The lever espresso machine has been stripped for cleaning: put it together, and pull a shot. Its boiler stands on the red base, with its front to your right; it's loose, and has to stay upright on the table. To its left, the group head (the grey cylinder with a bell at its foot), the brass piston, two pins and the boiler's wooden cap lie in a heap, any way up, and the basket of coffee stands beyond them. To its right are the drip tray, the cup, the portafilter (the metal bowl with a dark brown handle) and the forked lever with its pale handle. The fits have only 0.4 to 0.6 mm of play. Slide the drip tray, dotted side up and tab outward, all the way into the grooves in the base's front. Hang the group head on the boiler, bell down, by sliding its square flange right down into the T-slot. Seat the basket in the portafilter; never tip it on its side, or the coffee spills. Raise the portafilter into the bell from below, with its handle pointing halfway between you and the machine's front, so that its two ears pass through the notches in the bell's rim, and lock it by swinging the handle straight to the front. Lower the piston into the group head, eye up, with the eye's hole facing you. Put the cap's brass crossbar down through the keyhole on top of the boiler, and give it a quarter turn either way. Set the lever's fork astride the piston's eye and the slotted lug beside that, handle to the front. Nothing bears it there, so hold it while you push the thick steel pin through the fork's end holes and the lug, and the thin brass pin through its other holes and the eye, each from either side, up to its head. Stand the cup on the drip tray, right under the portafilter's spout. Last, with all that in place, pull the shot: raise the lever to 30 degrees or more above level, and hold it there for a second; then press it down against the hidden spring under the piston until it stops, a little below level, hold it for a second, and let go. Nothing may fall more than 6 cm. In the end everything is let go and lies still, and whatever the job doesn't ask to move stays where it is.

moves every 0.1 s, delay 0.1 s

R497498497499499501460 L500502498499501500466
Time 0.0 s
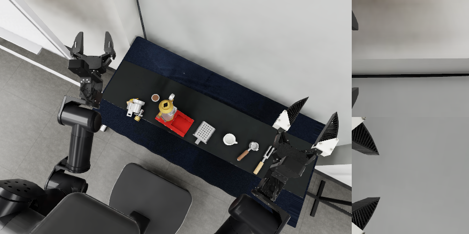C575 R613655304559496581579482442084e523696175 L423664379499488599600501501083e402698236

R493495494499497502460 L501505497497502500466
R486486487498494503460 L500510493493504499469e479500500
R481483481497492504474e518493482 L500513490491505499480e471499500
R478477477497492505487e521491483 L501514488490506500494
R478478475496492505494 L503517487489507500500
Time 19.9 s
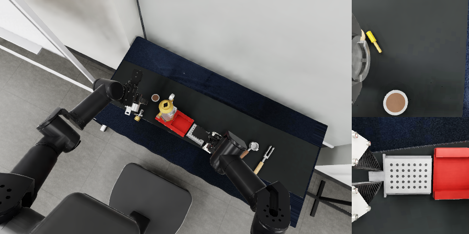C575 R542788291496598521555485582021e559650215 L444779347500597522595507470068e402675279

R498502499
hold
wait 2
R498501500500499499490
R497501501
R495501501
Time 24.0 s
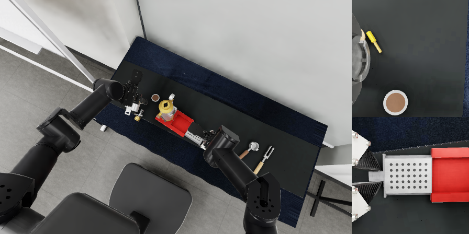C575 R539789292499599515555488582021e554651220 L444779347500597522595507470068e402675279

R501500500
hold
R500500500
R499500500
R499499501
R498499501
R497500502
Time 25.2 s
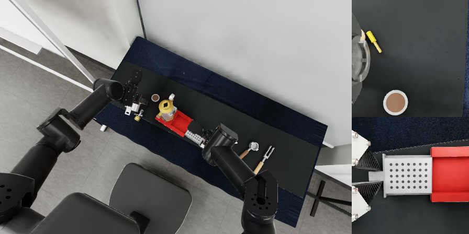C575 R539789292500599514556489582021e553651222 L444779347500597522595507470068e402675279

R500500500
hold
hold
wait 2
R501500500499499500490
R499500502
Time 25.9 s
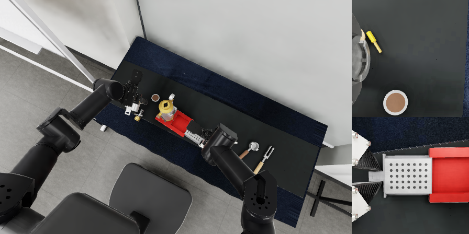C575 R538789292500599514556489582021e553651222 L444779347500597522595507470068e402675279

R496500504
R494500505
R494500505
R495500503
R494501504
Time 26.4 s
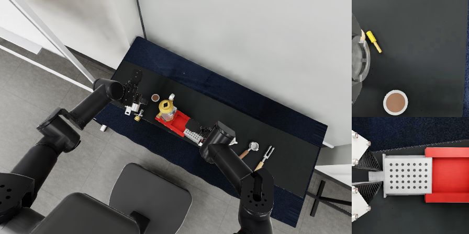C575 R537789294500599513555489583021e551651224 L444779347500597522595507470068e402675279

R494501504
R494500504
R495500503
R494500504
R495501503
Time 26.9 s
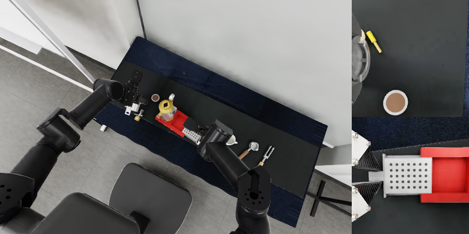C575 R534789295500599513555489583021e549652225 L444779347500597522595507470068e402675279

R497501502
R498500502
R498500501
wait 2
R499500501500500500514
R499500500500500500510
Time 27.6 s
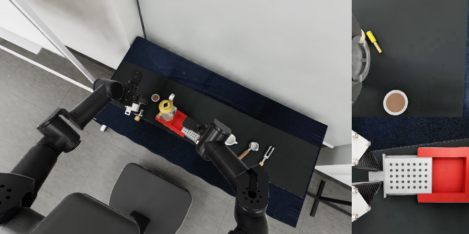C575 R533789296500599513555489583021e548652226 L444779347500597522595507470068e402675279

R500500500500500500508
R500501498
R500501498
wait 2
R498501500
R497501502
R494501503
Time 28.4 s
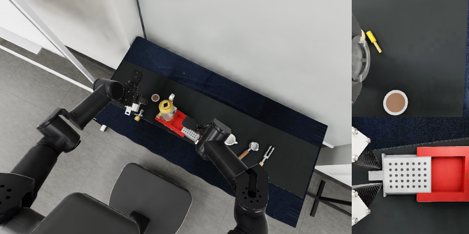C575 R533789297500599513555489583029e548652226 L444779347500597522595507470068e402675279

R493500504
R492500504
R492500505
R492500504
R492500504
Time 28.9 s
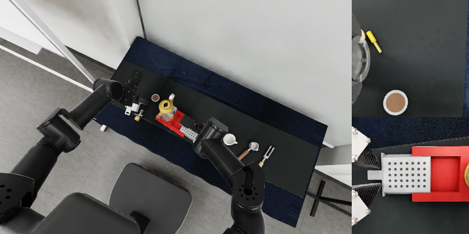C575 R531789298500599513555489583029e546652228 L444779347500597522595507470068e402675279

R492500504
R492500504
R493500504
R492500504
R493501504
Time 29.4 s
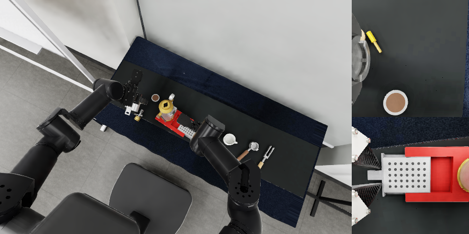C575 R528789300500599513555489583029e544653229 L444779347500597522595507470068e402675279

R493501504
R493500504
R492500504e495507500
R493500504e495507500
R491501504
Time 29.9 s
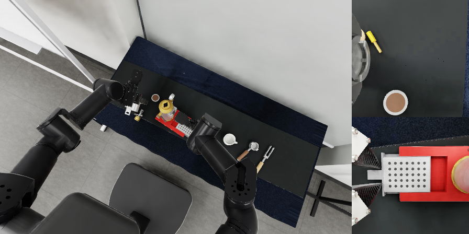C575 R525789302500599513555489583029e541654231 L444779347500597522595507470068e402675279

R492501504
R493500504
R494500504
R494500504
R494500504
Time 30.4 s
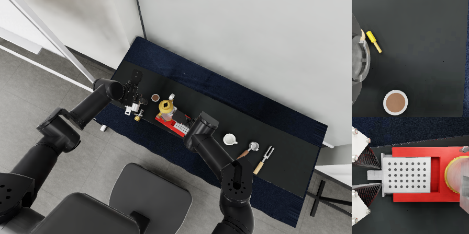C575 R522789304500599513555489583029e539655232 L444779347500597522595507470068e402675279

R493500504
R493500504
R493501504
R493501504e493507500
R493500504e493508500
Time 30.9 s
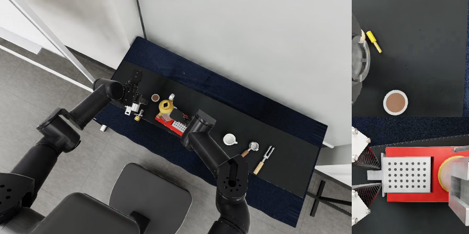C575 R520789306500599513555489583029e536656233 L444779347500597522595507470068e402675279

R492501503
R492500503
R492500504
R492499504
R492499504
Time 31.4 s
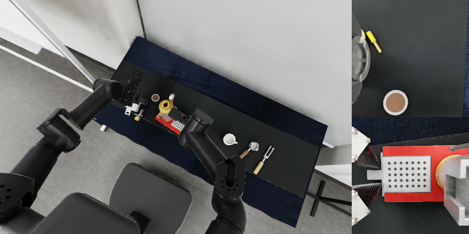C575 R519790306501599512556489582029e534658233 L444779347500597522595507470068e402675279

R492499504
R492499504
R492499503
R492499503
R500500500500500500500
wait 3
R499497500500500500507 L503496499
R499494499500500500507 L506492498500500498490
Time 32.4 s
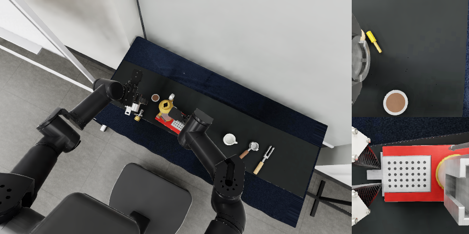C575 R519790306502599512556489582030e534658233 L444779347500597522595507470068e401675279

R500486498500500500506 L513483496501501495490
R502480498 L517476495502502494490
R503478499502500500500 L521471493502503493490
R505479497503501499500 L523469492501503493490
R505481494503501499500 L521471493501502493490
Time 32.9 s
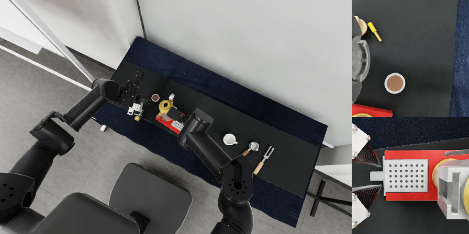C575 R518783305501599514555488582036e539654232 L451769345508597524595500468068e395677277

R502484493505500499500 L522471494502502493490
R502486493507501499500 L521470493502502493490
R500488490507501499500e519508477 L522469493502503492490
R499494491503501499500e511508484 L514480496501502495490
R498496490505500499500 L514481496501501496490e501504495
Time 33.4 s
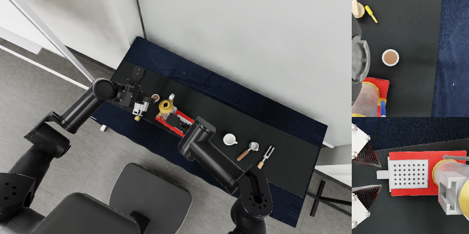C575 R518775303503597524555479580036e549654224 L461755342520594527593490464068e391679274

R499495491510500498500 L518476493501502494490
R498496485511501498500 L526468491502503491490
R497500486505501500500 L515480496502502495490
R496500487506500500500 L515481495501501495490
R500496491510501498500 L520476493501502493490
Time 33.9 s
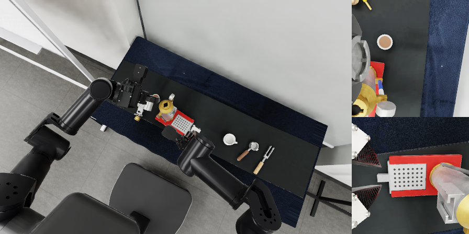C575 R516773299505593536555468577036e554659215 L468745339529592528591484461068e390680273

R497498483511501497500 L527469491502503491490
R497501486506501499500 L516481495501502495490
R497501487506500499500 L516482494501502495490
R501496491510501498500 L520476493501502493490
R497498484511501498500 L528469491502503491490
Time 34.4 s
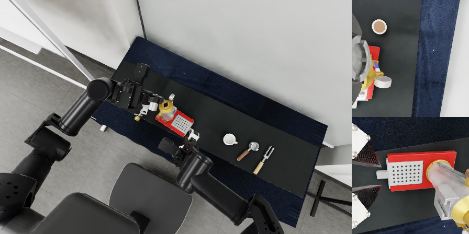C575 R515770297508585552554453569036e557664204 L476735337537588529588477458068e391681272

R498502486506500498500 L517481495501501495490
R498500488505500498500 L517482494501501494490
R500495492509500497500 L521476493501502492490
R497496487511500496500 L528470491502503491490
R498502486505500497500 L518481495501502494490e509503498
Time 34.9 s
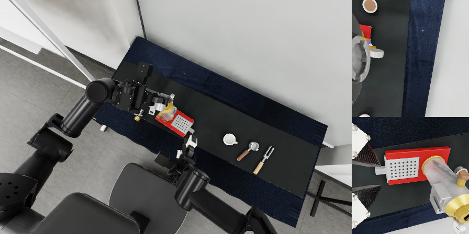C575 R513766294510574566553440560036e558669194 L486724333548582530583468454068e392682271

R496501489505499497500 L519480495501502494490
R500493495509499495500 L521477494502502493490
R497495491509499495500 L528471490502503491490
R498501490504500497500 L519480494502502493490
R498497494505500495500 L519481495502502493490
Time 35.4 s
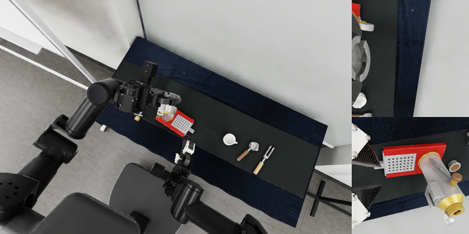C575 R512763291514562577548428549036e556672188 L497713330559575530577460449068e396683270

R498490498509499493500 L523478493502502492490
R494492497509498493500 L528474489501503491490
R494491495511498491500 L527474490502503491490e505498503
R493486497514498489500 L526474492502503491490e503497504
R491487495514498489500 L519480493502502494490
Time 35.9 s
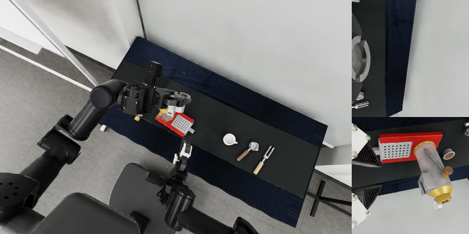C575 R510756292519543588537414534036e552677185 L509702326570565529568452445068e399684269

R491487496513498489500 L514486496501501496490
R492486497514498488500 L508492498
R492485498514498488500 L504495499
R492487497514498488500 L502497500e494496505
R492485498514498489500e480515492 L502497500e494495506
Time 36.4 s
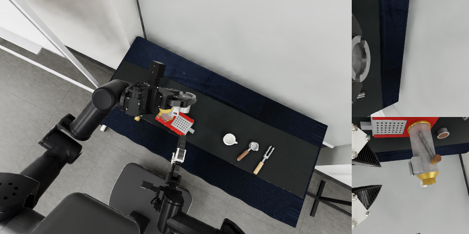C575 R505746292522513597519402509036e544685184 L513698324573562529565449443068e400683270

R492486498514498488500e479515491 L502497500
R494486497514499488500 L503497498
R494485498515499488500 L501498500
R494484499515498488500
R493484500514498488500e476512494
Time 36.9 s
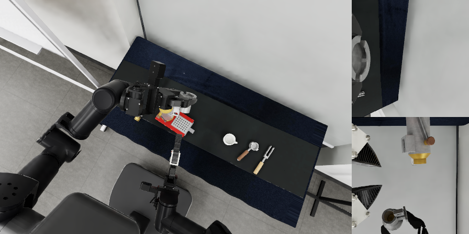C575 R501736292518481597500402481036e534691183 L513698324574561529565449443068e399682271

R494483500515498488500e474512494
R496485500513498488500
R498484503511498487500 Le495497504
R499478510509495487500 Le495496504
R501475514508493486500e510496503
